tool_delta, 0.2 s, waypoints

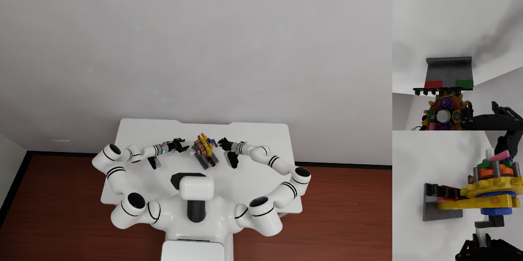R 123 1218 614, -51 70 50, -38 -70 60, 17. L -85 1214 613, 72 52 45, -53 1 85, 44. Camera 1373, -1 87 50, 100 2 0

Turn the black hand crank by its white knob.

R501500505500500500483 L500500500500500500499
